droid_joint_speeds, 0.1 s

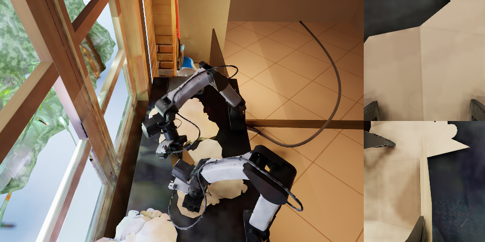R joints 36 128 105 -68 -34 -30, 289 19 92, -34 45 -83, 83 -28 -49, 2. L joints -30 92 45 -37 0 -12, 227 176 17, 8 -6 -99, -31 -95 3, 76. Camera 256 606 936, 3 -69 -72, -100 -4 0

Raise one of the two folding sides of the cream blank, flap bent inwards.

[0.00, 0.00, -0.02, 0.03, -0.01, 0.00, 1.00, 0.00, 0.01, -0.01, 0.08, 0.00, 0.02, 0.23]
